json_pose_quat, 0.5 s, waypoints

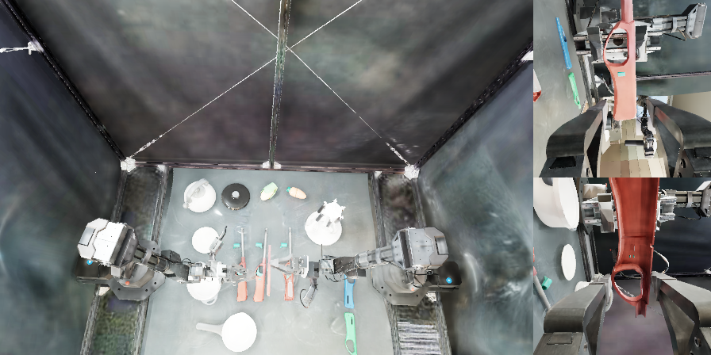R 1 -2 171, 0 100 0, -1 0 100, 38. L -37 59 175, 1 -100 0, -2 0 100, 38. Camera -206 45 1264, 42 -2 -91, 2 -100 3
{"right": {"position": [0.001, -0.002, 0.171], "rotation": [0.001, -0.005, 0.707, 0.707], "gripper": 0.038}, "left": {"position": [-0.037, 0.059, 0.175], "rotation": [0.707, 0.707, -0.004, 0.008], "gripper": 0.038}}

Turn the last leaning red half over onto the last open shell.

{"right": {"gripper": 0.031}, "left": {"position": [-0.039, 0.012, 0.177], "rotation": [0.707, 0.707, 0.001, 0.000]}}
